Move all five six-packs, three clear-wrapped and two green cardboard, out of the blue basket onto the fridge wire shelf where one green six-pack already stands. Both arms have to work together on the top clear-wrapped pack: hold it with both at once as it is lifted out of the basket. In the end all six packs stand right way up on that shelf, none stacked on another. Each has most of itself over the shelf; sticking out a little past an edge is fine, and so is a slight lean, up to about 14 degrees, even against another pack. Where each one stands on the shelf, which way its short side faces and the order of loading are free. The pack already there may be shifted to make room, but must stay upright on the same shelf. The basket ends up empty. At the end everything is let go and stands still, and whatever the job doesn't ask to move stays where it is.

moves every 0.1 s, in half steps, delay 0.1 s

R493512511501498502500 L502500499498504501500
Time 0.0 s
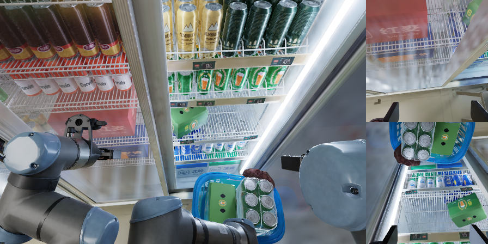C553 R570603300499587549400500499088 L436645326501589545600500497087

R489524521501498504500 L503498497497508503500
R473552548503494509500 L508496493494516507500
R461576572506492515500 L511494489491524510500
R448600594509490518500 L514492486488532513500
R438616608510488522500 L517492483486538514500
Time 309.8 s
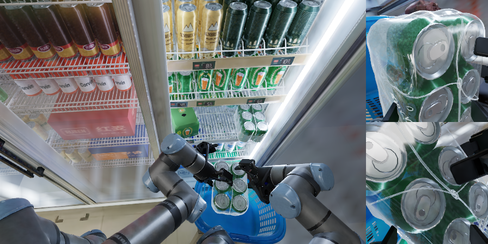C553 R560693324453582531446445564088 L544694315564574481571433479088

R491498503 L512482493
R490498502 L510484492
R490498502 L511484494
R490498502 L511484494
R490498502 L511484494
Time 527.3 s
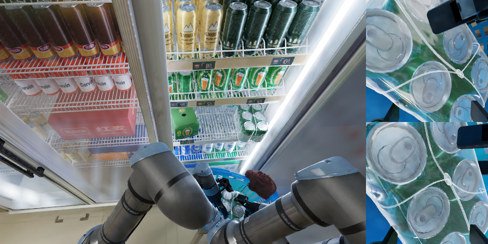C553 R576773315458584536442445560088 L554774306538582458533445423087

L504498499
R496500500 L504498499
R496500500 L504498499
R496500500 L504498499
R496500500
R496500500
R496500500
R496500500
R496500500
R496500500
R496500500
R496500500
R496500500
R496500500
R496500500
R496500500
R496500500
R496500500
R496500500
R496500500
R496500500
R496500500 L502498499
R496500500
R495500498
R495500498
R495500498
R495500498
R495500498
R496500500
R496500500
R496500500
R496500500
R496500500
R496500500
R496500500
R496500500 L501498497
R496500500
R496500500
R496500500
R496500500
R496500500
R496500500
R496500500
R496500500
R496500500
R496500500
R496500500
R496500500 L502498499
R496500500
R496500500
R496500500
R496500500
R496500500
R496500500
R496500500
R496500500
R494500500 L504498499
R492498501 L506496498
R492498501 L506496498
R492498501 L507494497
R489498500 L507492497
R489496500 L507492497
R489496500 L507490497
R489496500 L507490497
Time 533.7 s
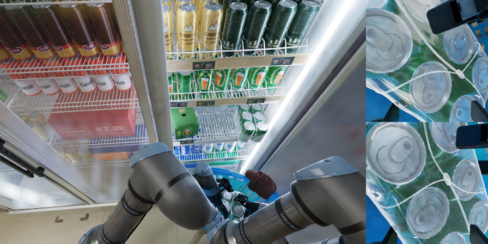C553 R576773315459584536441446560088 L554775306537583458534446423088

R491496499 L507490497
R491498499 L507490497
R491498499 L510490498
R491498499 L508490499
R491498499 L508490499
R491498499 L508490499
R491498499 L508490499
R491496499 L510486498
R489492500 L510482498
R489484500 L510476498500500496500
R487478500500500504500 L510470498502500493500
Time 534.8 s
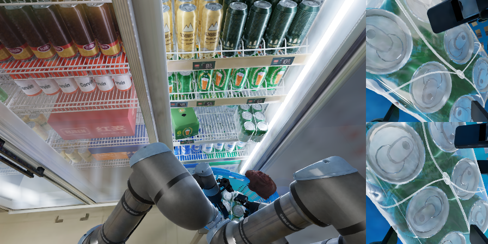C553 R576773316459584536441446560088 L554774305537583458534446423088

R487474500 L508466499502498493500
R485472501500500506500 L506462500501498491500
R485474501 L507462502499498492500
R485476501 L507464502499498492500
R488482502 L509470501500500494500
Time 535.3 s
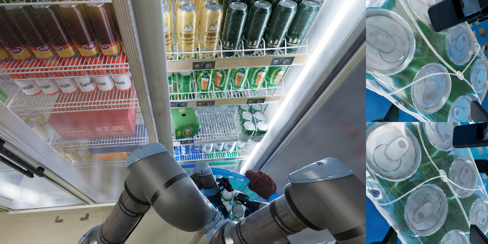C553 R575769316459584536442446560088 L554771305539582459534446424088

R488488502 L510478498
R490492502 L510482498
R490496502 L510486498
R490498502 L510486498
R490498502 L510488498
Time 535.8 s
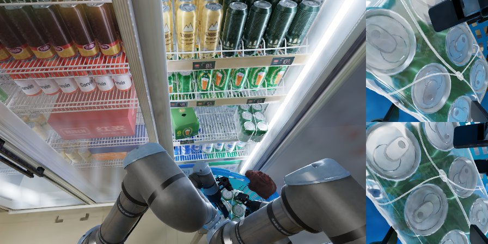C553 R575768316458584536442445560088 L554769305539582459534445424088

R490498502 L510488498
R489498500 L510488498
R487494500 L508484499
R487490500 L508478499500500494500
R485482501500502504500 L506470500498498494500
R484476502 L504464500497496493500
R482472503500502506500 L503458503497496493500
R482470503500500506500 L503454503497496493500
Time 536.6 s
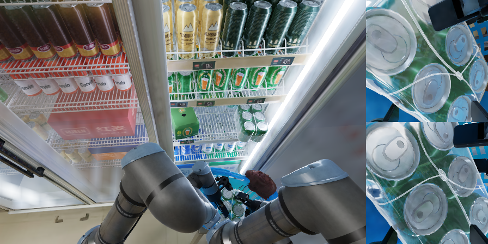C553 R575766316458584536442445560088 L553768306540582459534445424088

R482468503500500506500 L503452503497496493500
R482466503500500506500 L503452501497496493500
R484470502500500506500 L504456500497496493500
R484474502500500506500 L504460500497496493500
R485482501 L506468500498498494500
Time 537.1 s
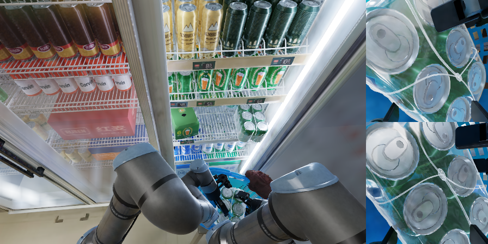C553 R574761316457583536443444560088 L552763306543580459535443426088

R487488500 L508476499498498494500
R488492502 L508480499
R490496502 L508484499
R490496502 L508486499
R490498502 L508486499
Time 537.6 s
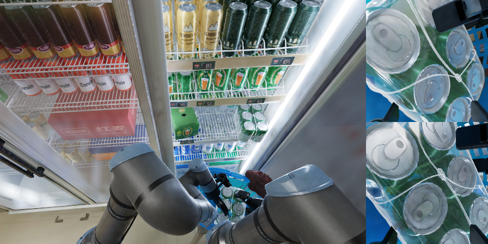C553 R573760316456583536443444561088 L552761306544580458536442427088

R490498502 L510488498
R490498502 L510488498
R490494502 L508484499
R487490500 L508478499
R487482500500502504500 L506470500500498494500
R485476501498502505500 L506462498498498494500
R485472501498502505500 L504458499497496493500
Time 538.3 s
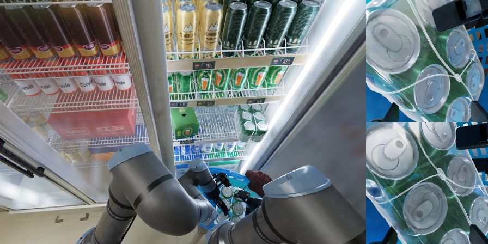C553 R573759316456583536444444561088 L552760306544580459536442427088

R485468501498502507500 L504454499495496493500
R485466501498500507500 L504452499495496493500
R485466501498500507500 L504452499495494493500
R485470501498500505500 L506456498497496493500
R485474501 L506460500497496493500
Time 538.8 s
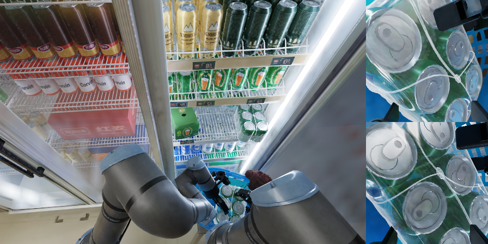C553 R572754316455582535445444562088 L551755306546578458537440429088

R487480500 L506468500498498494500
R487488500 L508474499
R489492500 L508480499
R489496500 L508484499
R489498500 L508486499
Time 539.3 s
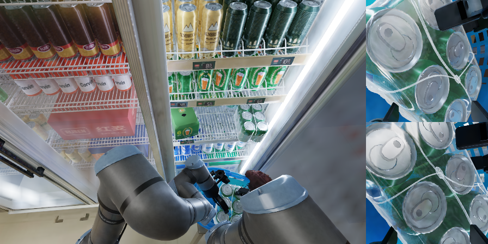C553 R572752317455582535445444562088 L551752306548577458538439430088

R489500500 L508486499
R489500500 L508488499
R489500500 L510488498
R489496500 L508482499
R489492500500502504500 L508478499500500494500
R487484500 L506470498498498494500
R487476500498502507500 L504462499498496494500
R485472501498502507500 L504456499496494495500
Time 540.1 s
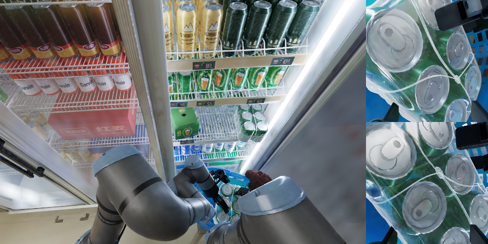C553 R572751317455582534445444562088 L551751306548577458538439431088

R485468501498502507500 L504454499496494495500
R484466502498502507500 L504452499495494493500
R484466502496500506500 L502452499495494493500
R484470504498500505500 L502456499496496495500
R486474503498500505500 L504460500496496495500
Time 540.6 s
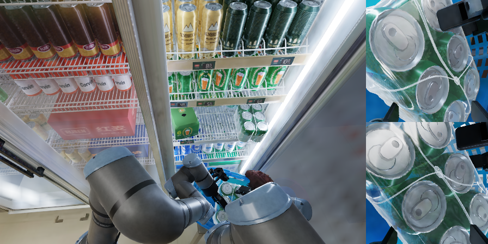C553 R571746317453582534447444563088 L550746306550576458540437433088

R487482500 L504468500
R489488500 L506476500
R489492500 L506482500
R489496500 L508484499
R489498500 L508486499
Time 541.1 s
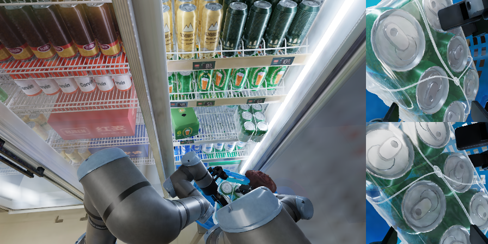C553 R571744317453582533447444564088 L550743307551575458541436435088

R491498499 L508486499
R491500499 L507488497
R491500499 L507488497
R489496500 L507484497
R489492500 L506480498
R489484500498502505500 L504470500498498494500
R488476502498502505500 L503462501498496494500
R486472503496502506500 L503458501496494495500
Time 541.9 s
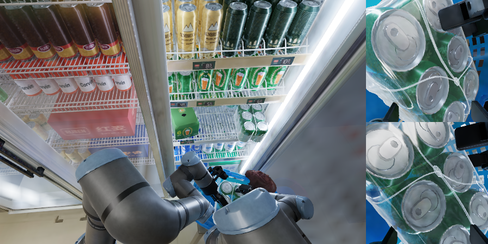C553 R570743317453582533448444564088 L550742307551575458541436435088

R486468503496502506500 L500454500496494495500
R484468504496502506500 L500454500496494495500
R484466502496502506500 L500452500496494495500
R485470501 L502458499496494495500
R485474501 L502462499496496495500
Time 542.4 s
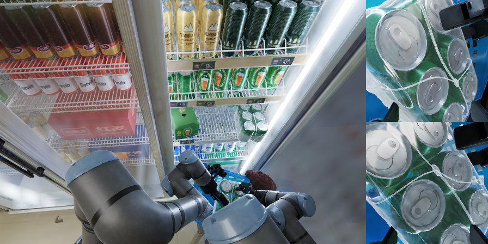C553 R569738317452581532449444566088 L549737307553574459543434438088

R487482500 L504470499
R490488502 L504476499
R490494502 L506482498
R492496501 L506484500
R492498501 L508486499
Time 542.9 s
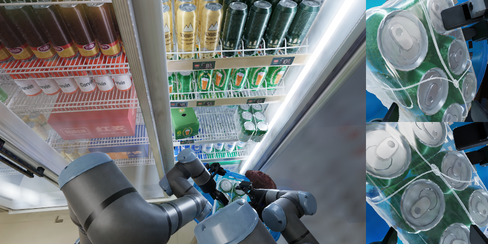C553 R569736318451581532450444566088 L548735307554573459544433440088

R492498501 L508486499
R492498501 L508486499
R492498501 L508486499
R492494501 L506482500
R492490501 L506478500499498496500
R490484502497500503500 L504470500
R488476502 L503464503499494496500
R486472503495502504500 L503458503497494497500
R486468503495502504500 L501454504497494497500
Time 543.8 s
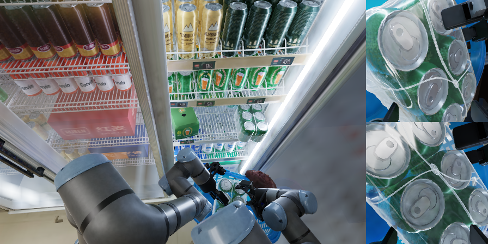C553 R568734318451581531450445567088 L548733307555573459545433441088

R484468504496502506500 L501454502497494497500
R485466506496502506500 L501452502497494497500
R487470505 L501456504497494497500
R489474504 L503460503497494497500
R489480504 L505468502
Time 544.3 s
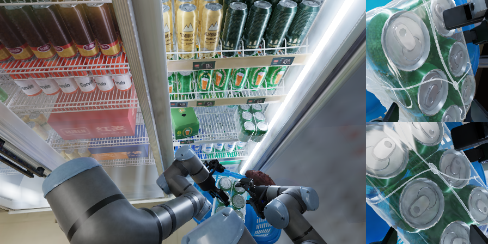C553 R567729318450582530451445568088 L547728308556572459547432444088

R491486503 L505476502
R493492503 L506480500
R492496501 L506484500
R492496501 L506486500
R494498500 L506486500
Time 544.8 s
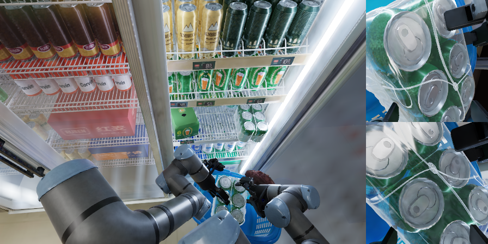C553 R567728319450581529452446569088 L547726308557572460548432445088

R494498500 L506488500
R494498500 L506488500
R493494503 L506484500
R493490503 L507480502
R489482504 L505470502499498496500
R488474507499502503500 L504464505499496496500
R488470507 L502458506499494496500
R486466509 L502454506499494496500
R486464509 L502454506499492496500
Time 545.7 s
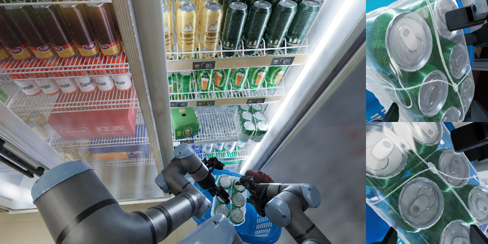C553 R567725319450582529452446569088 L546723309557572460549431447088

R486464509 L503452507499492496500
R486468509 L502456506499494496500
R488472509 L504460505
R489480506 L506468504
R491486503 L505476502
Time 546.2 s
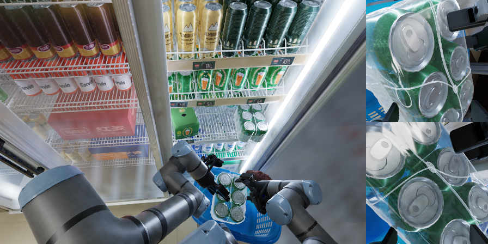C553 R566720320450582529452446569088 L546719310559572462551431449088

R491490503 L506480500
R492494501 L506484500
R492496501 L506486500
R492496501 L506486500
R492498501 L506488500
R493498503 L506488500
R493494503 L506482500500498496500
R491490505 L507478502
R489482506 L506470504499496498500
